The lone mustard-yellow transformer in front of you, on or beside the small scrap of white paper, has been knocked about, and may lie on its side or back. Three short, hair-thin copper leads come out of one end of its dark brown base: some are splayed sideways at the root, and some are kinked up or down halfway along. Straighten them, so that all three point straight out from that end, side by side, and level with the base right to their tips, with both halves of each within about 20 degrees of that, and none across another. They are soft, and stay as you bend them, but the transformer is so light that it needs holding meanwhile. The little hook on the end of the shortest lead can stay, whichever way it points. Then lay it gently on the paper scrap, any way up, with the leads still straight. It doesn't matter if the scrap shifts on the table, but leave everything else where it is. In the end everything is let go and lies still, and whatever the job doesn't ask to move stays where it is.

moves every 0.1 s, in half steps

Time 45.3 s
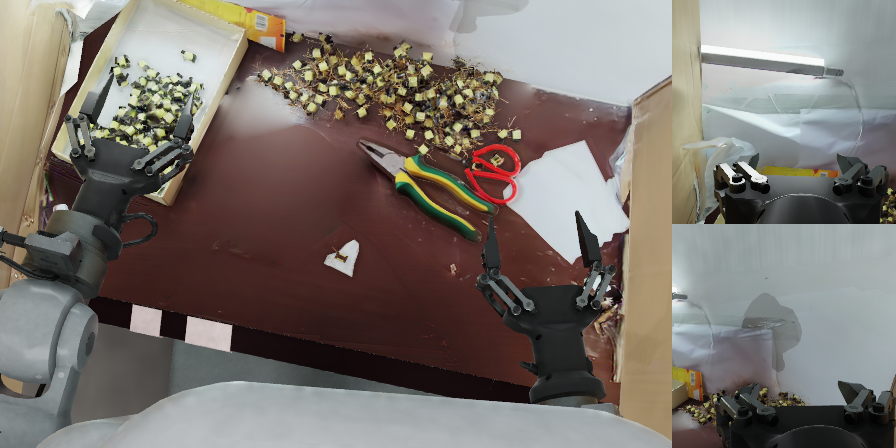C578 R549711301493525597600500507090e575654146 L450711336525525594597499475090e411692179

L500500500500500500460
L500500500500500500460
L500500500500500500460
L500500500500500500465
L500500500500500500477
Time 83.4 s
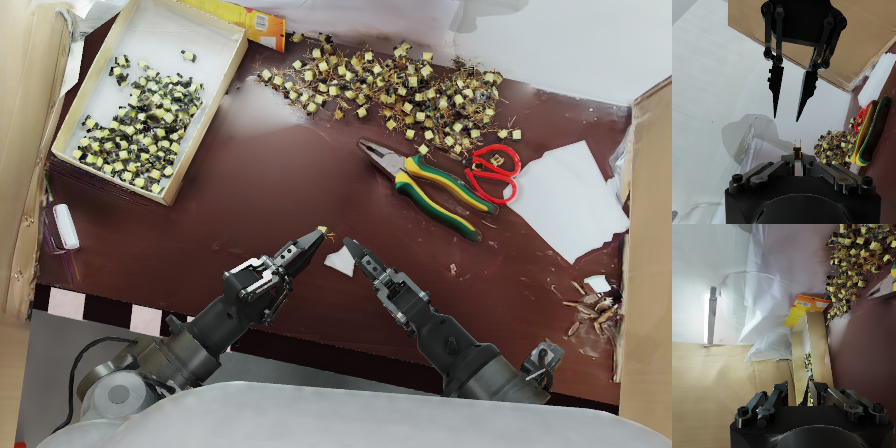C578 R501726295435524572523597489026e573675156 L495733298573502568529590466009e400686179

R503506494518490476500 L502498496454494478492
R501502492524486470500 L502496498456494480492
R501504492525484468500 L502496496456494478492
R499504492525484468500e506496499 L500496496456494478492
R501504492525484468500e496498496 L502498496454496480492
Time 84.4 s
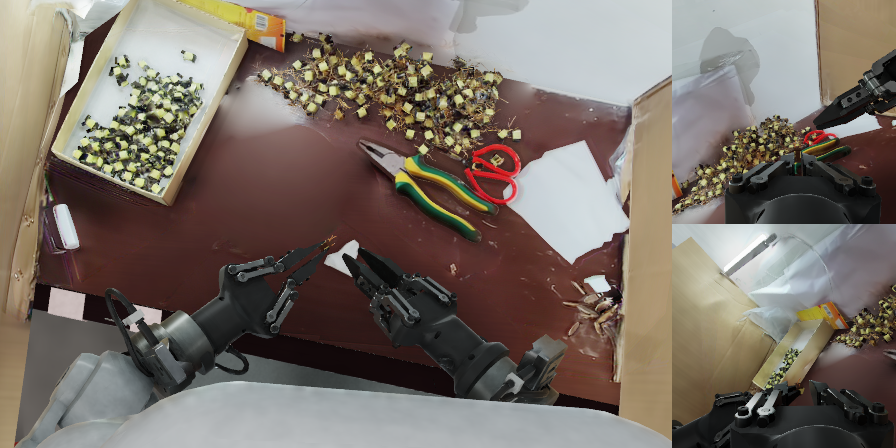C578 R502727293433530568566565538026e580673158 L496734295574531560558515420009e402683175

R497502506506498496500 L500496500456494480492
R489506511 L500494500456494480492
R485508515e462526501 L500494502469496485492
R485508517e454528498 L498494504481498490492
R491504517 L500498502490498495492
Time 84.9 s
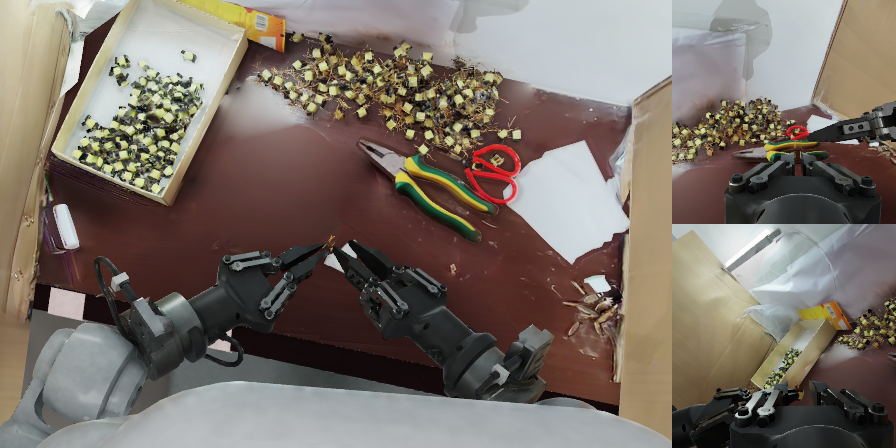C578 R499729295432529567567563539026e574677158 L496733294577538552561483422009e404686176

R495502510
R496502504
Re480504496
Re481502494
hold
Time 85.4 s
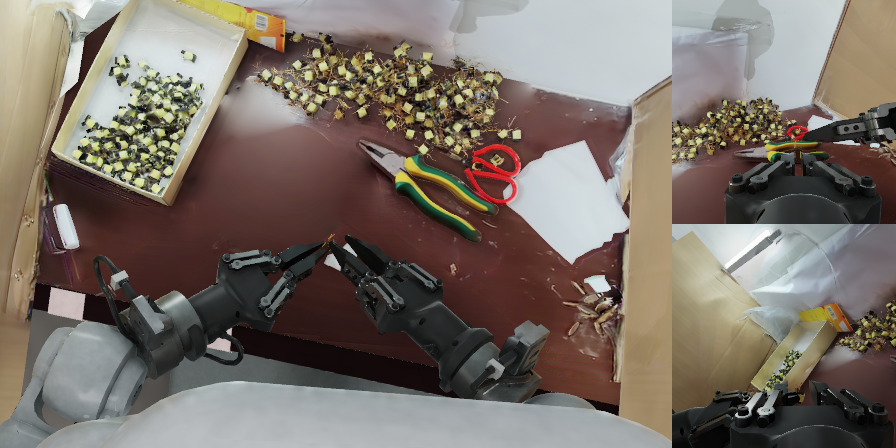C578 R498729296432529568567564539026e571679158 L496733295577538552561482423009e405687176

hold
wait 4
R496504504502500496494
R493508509503500492494
R491506509505500494500
R491502509504500496500e478512502
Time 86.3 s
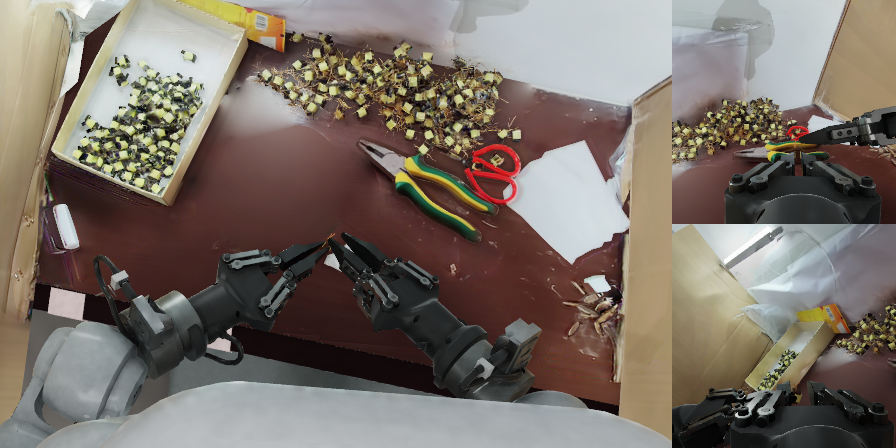C578 R497731297434531568570559541021e570680159 L496733295577538552561482423009e405687176

R497504506e476510500
R503498508
R504500506495502508500
R502502504489502515500
R502502506486506521500
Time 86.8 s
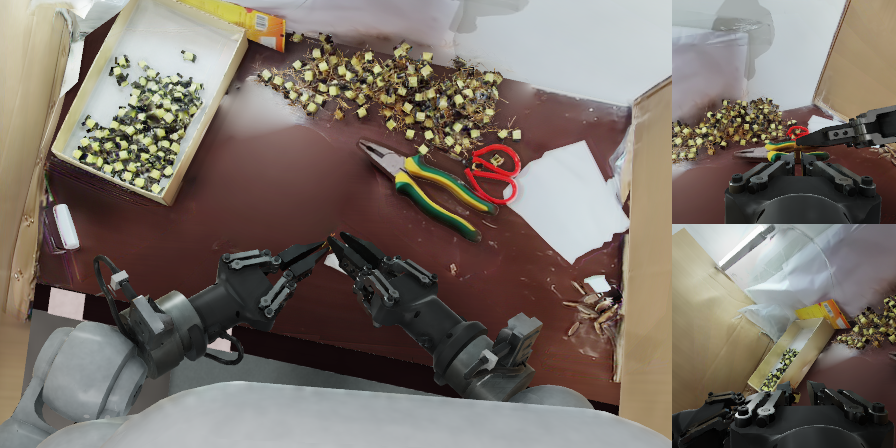C578 R497731298432530567565566536021e566682159 L496733295577538552561482423009e405687176

R502502506482506524500
R500506504478506526500
R502504506478508528500
R500506504478510528500e517506511
R498506504478508528500e531504513
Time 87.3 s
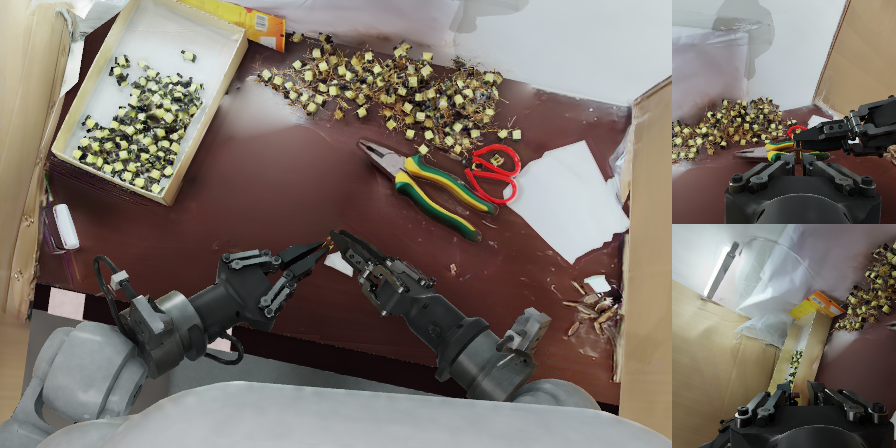C578 R497732299430525567547587516021e564684160 L496733295577538552561482423009e405687176

R496508496487500515500
R500504500
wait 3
R500502498
hold
R498496498e528494504
R494490497e532492503
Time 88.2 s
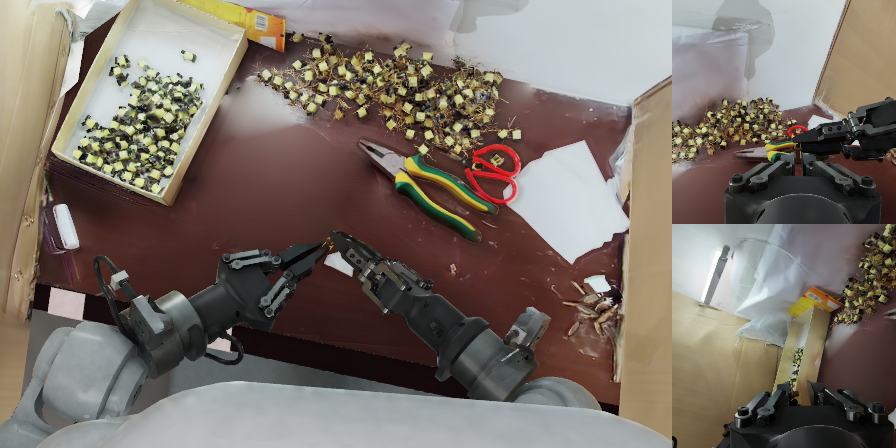C578 R497732299429525567543589513021e568684162 L496733295577538552561482423009e405687176

R491490493
R494492497
R498496498500500500489
R498498498500500500489
R500500498500500500493
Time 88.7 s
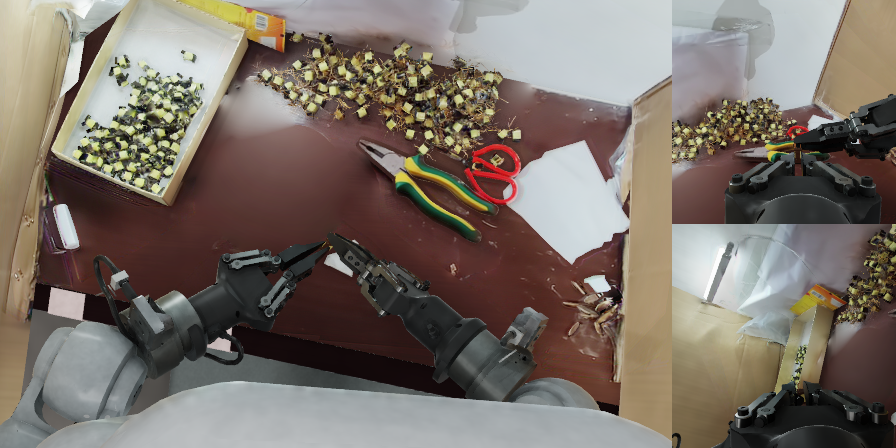C578 R496731298429525566544589513011e570684162 L496733295577538552561482423009e405687176

hold
hold
hold
hold
R500498500500500500490
R500498500500500500490
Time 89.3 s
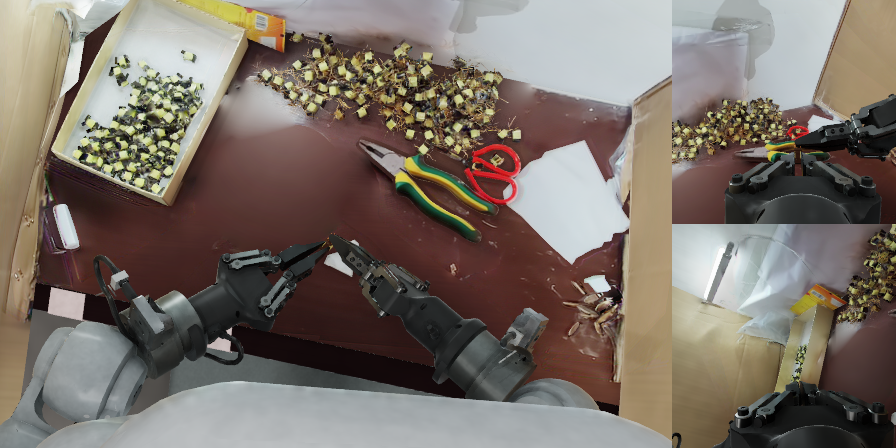C578 R496731298429525566544589513003e570683162 L496733295577538552561482423009e405687176

hold
hold
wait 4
R500500500500500500520
R500500500500500500520
R500502500500500500516
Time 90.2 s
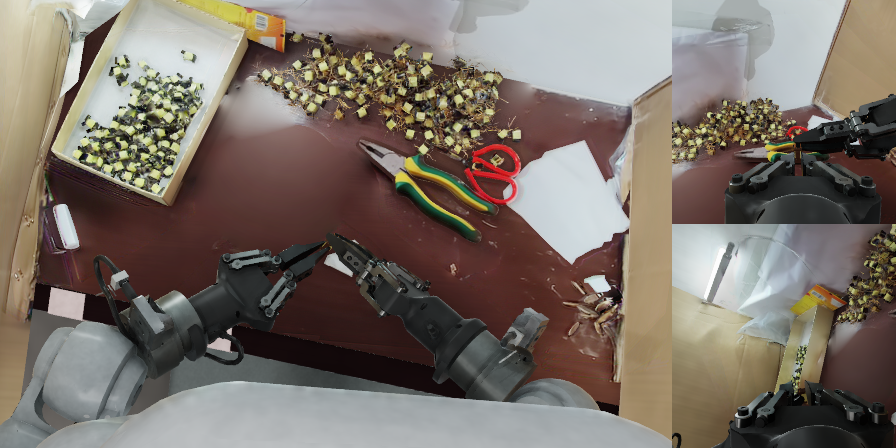C578 R496731298429525566544589513018e570683161 L496733295577538552561482423009e405687176

hold
hold
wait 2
R505498494
R511496489
R511496491e520486496
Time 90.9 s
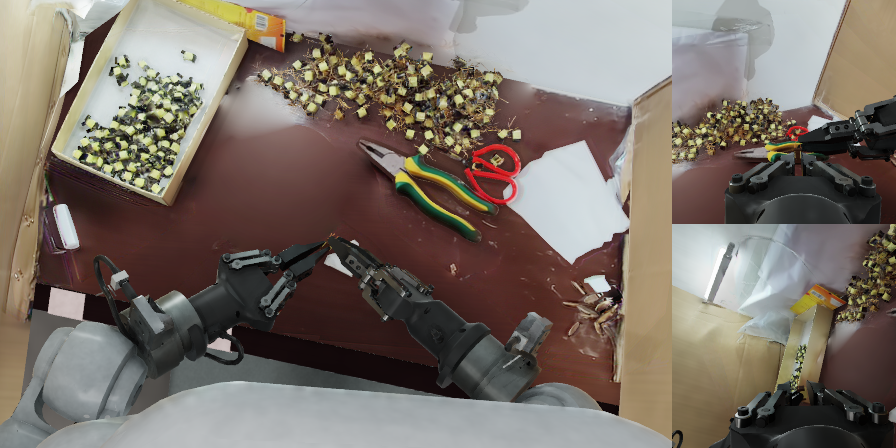C578 R497731297429525566543589513020e571682161 L496733295577538552561482423009e405687176

R511496491e520486496
R509498489
R511498489
R511496489
R511496489
